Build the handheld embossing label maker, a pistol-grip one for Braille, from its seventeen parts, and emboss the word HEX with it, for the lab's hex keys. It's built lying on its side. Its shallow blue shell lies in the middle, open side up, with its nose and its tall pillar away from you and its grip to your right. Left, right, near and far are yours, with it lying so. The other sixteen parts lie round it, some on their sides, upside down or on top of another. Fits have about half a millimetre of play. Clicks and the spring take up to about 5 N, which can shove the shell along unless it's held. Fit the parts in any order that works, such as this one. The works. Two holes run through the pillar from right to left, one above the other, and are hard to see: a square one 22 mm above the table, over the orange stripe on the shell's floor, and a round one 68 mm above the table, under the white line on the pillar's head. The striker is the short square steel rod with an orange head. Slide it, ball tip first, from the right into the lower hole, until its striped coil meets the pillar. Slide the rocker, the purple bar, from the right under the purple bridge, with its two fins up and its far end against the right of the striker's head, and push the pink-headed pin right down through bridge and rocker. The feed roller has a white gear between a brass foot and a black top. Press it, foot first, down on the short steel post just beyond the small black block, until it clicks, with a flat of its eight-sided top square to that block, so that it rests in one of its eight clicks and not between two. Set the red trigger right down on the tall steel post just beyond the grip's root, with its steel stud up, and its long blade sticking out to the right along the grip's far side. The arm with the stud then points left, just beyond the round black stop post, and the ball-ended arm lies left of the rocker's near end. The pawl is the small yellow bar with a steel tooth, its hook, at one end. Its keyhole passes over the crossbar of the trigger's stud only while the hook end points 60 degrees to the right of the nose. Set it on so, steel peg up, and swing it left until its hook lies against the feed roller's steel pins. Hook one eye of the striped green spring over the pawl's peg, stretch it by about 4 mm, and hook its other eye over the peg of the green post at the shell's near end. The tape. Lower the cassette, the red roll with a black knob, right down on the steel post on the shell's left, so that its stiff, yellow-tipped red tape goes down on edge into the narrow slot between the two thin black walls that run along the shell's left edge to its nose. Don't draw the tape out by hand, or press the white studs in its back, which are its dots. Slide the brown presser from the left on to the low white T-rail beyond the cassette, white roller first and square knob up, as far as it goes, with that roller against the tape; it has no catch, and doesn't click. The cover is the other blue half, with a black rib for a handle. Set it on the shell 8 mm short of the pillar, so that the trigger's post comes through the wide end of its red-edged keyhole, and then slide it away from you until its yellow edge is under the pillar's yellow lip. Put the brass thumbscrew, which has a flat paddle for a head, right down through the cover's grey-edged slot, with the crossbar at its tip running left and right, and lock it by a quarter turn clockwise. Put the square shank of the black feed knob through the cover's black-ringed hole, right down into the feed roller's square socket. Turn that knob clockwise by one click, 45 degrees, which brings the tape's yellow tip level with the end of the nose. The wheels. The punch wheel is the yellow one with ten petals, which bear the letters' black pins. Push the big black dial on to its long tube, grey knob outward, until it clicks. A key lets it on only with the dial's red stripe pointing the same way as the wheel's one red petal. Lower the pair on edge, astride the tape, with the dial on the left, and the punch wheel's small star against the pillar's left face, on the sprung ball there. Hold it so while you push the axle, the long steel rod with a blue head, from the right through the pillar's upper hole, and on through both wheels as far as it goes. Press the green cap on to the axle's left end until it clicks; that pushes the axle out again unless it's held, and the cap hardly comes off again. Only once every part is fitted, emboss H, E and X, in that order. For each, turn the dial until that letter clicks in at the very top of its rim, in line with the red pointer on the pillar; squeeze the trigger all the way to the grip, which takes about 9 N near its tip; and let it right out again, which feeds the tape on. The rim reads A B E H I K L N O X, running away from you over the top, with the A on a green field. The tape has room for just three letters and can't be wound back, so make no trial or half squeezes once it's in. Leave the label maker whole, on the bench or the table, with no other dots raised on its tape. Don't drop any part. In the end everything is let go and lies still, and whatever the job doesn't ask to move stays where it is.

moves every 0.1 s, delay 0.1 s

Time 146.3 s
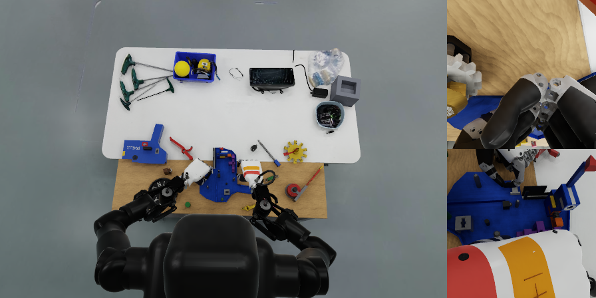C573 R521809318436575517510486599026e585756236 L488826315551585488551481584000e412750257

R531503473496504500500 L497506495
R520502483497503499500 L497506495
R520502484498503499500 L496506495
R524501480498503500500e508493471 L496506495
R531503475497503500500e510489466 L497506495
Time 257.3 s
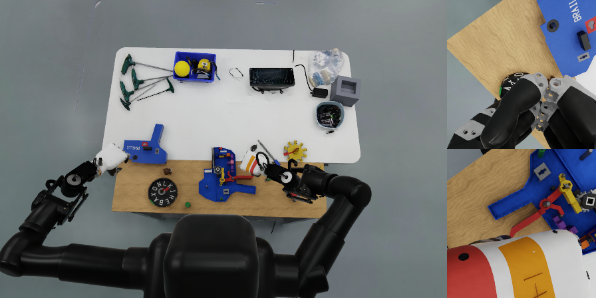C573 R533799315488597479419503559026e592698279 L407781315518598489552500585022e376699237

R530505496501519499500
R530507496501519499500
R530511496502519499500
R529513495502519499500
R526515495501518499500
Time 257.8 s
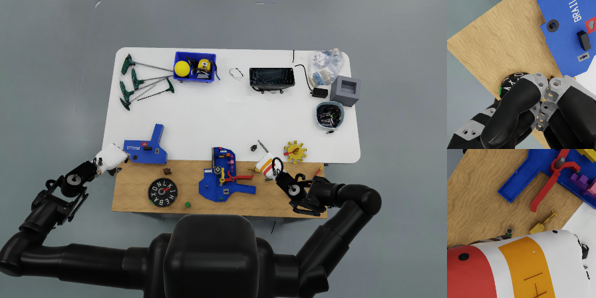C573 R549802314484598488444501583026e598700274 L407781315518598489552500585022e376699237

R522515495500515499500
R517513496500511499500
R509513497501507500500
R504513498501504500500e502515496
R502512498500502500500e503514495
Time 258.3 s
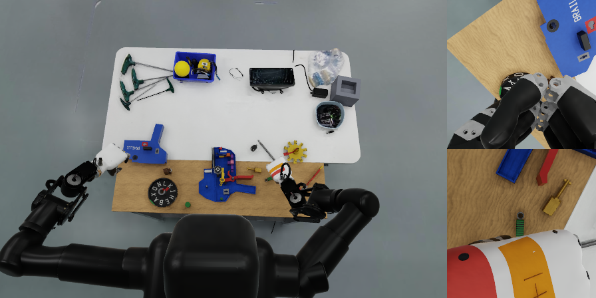C573 R558809313484599494462500593026e600707273 L407781315518598489552500585022e376699237

R502509498499503500500
R502506498
R499506499
R498507499
R497508498e502511495
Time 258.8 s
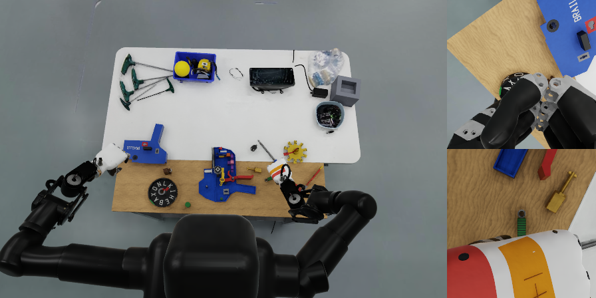C573 R559813313484599493465501594026e600710272 L407781315518598489552500585022e376699237

R497507498e503510494
R500504498
hold
hold
hold
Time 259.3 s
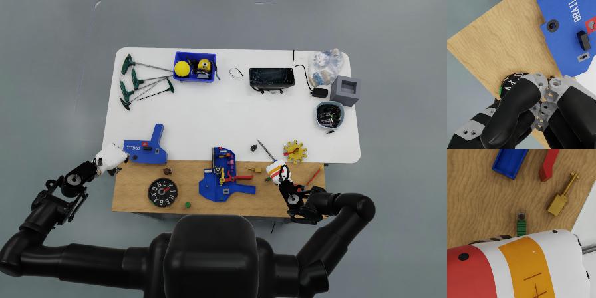C573 R559815313484598493465501594026e600714270 L407781315518598489552500585022e376699237

hold
R499506499
R499512499500499500500
R498515499
R498514498
R498511498e501512495
R498509498e502511493
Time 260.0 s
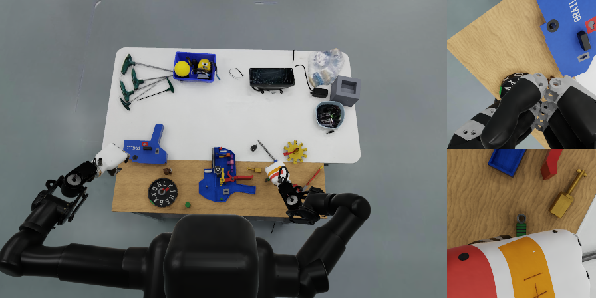C573 R558820313484599493464500593026e599717271 L407781315518598489552500585022e376699237

R500509498
R500509499
R498505500
R498504500
R498506500
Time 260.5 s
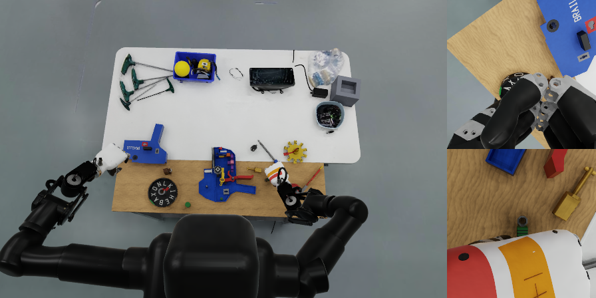C573 R558823313484599493464501593026e599721269 L407781315518598489552500585022e376699237

R498505499e502507495
R498502499e503504495
R500501499500500501470
R501500499500500500470
R501500500500500500492
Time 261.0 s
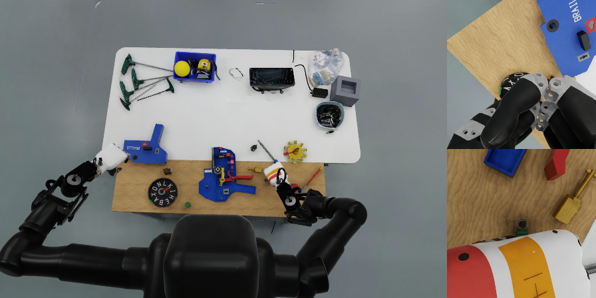C573 R558825313484598493464500593013e599723268 L407781315518598489552500585022e376700237

R500500500500500500492
R500500500500500500492
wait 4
R500490500 L509504500500500499476
R500480500 L518508500500500498476
R494478500500496500492 L529513500500500496495
R487481498499491501492 L535514500500500495500
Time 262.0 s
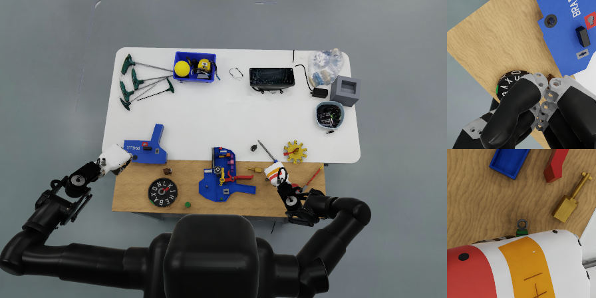C573 R557820312484598493463501593013e601720268 L411783315519598489552499585000e376702237

R485485497499490501492 L535513499499501495500
R486490497499490501492e504495497 L535513500500501495500
R483494495498488501492e503498498 L535514501500501495500
R482496494498488501492 L538515499499501495500
R488497497499492501492 L526509500500501497500
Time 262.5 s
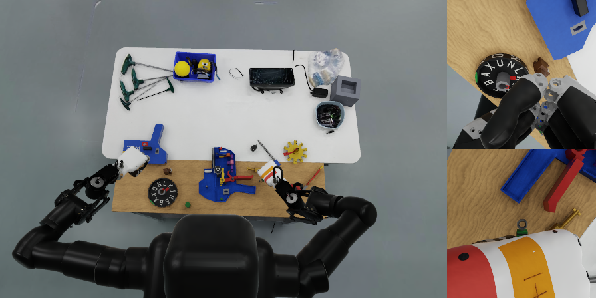C573 R550815310484598487446502584013e602715268 L426790315526596488552496585000e378713240

R487497497499492501492 L527508500500501496500
R483497495498489501493 L530512501500500496500
R480496495498487501493 L537515500500501495500
R487497498500492500493 L525509500500501496500
R487498498500492500493 L525509500500500496500
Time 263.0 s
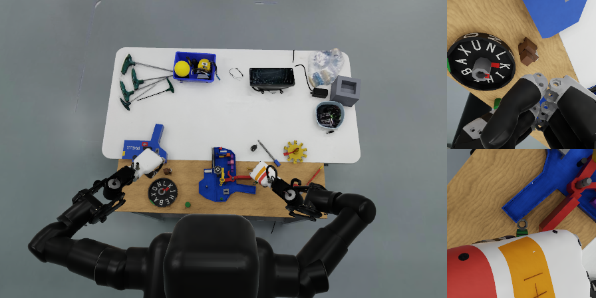C573 R542813308485597482432503574013e601714270 L440796315531594488553493585000e382723244

R483498495498489501493 L529512501500500497500
R480496495498487501493 L537514500499501495500
R488497498499492500493 L525508501500500496500
R487498498499492501493 L525509501500500497500
R483498496499489501493 L530512500500500496500
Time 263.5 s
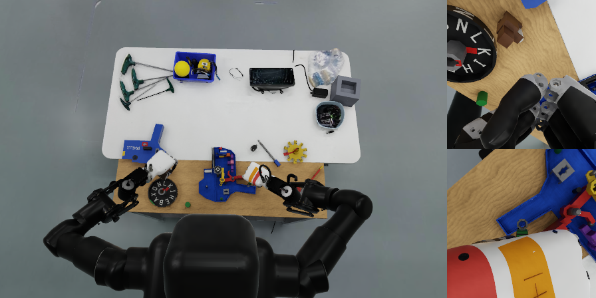C573 R535812306487596476420504560013e598713273 L453801315536592488552491585000e387732247

R479496495499487501493 L538514499500501495500
R487497497499492501493 L525508500500500496500
R488498498499492500493 L526508501500500496500
R483497496499489501493 L530512502500500496500
R479496495498487501493 L538514500500501495500
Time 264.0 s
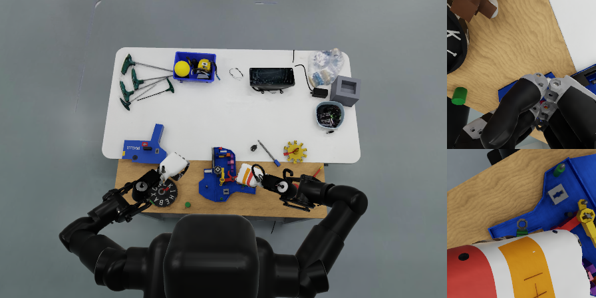C573 R527810303490595472410504544013e594712276 L468808315542590487552488584000e395740250

R487497498499492501493 L525507500500500497500
R486497499500492501493 L525508500500500497500
R483497496499489501493 L529513501500500496500
R478496495498487501493 L537515499499501495500
R486497498499492501493 L525509499500501497500e515506511
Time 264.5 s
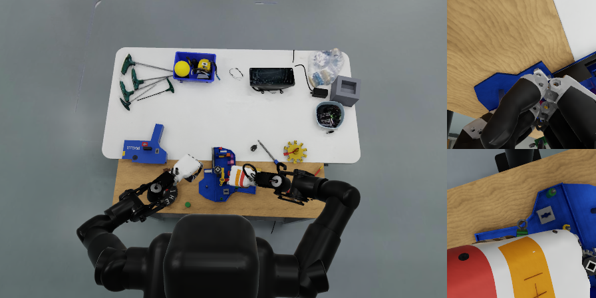C573 R519809301494594468404503527013e589712280 L481814315547587487551485584000e404747252

R483496497499490501493 L521514500500501497500e515505510
R477496494498485501493 L518521505501499497500
R479496496499487502493 L518519500
R480497496499488502493 L509515496
R479498495498487501493 L500515495e504500504
